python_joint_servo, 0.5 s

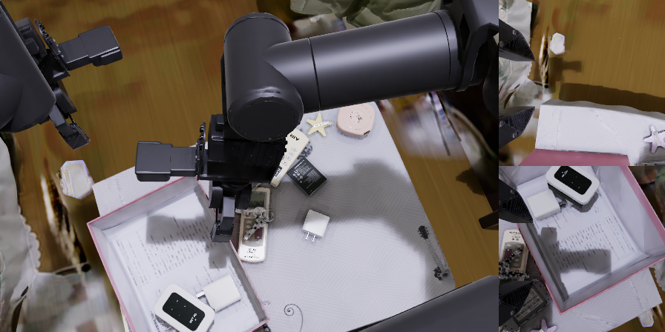R joints -81 -16 96 -94 -97 69 -11, 332 57 141, -10 21 -97, 95 -26 -16, 72. L joints -91 34 -111 -77 28 48 -55, 537 249 153, -1 0 -100, -98 -19 1, 58. Camera 159 55 905, 29 -9 -95, -29 -96 0
right.servo_j([-1.418, -0.280, 1.672, -1.632, -1.688, 1.207, -0.187])
right.gripper.move(0.072)
left.servo_j([-1.583, 0.592, -1.940, -1.338, 0.493, 0.840, -0.965])
left.gripper.move(0.058)

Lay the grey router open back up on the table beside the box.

right.servo_j([-1.570, -0.254, 1.898, -1.527, -1.138, 1.026, 0.568])
left.servo_j([-1.582, 0.593, -1.939, -1.338, 0.492, 0.840, -0.965])
left.gripper.move(0.059)
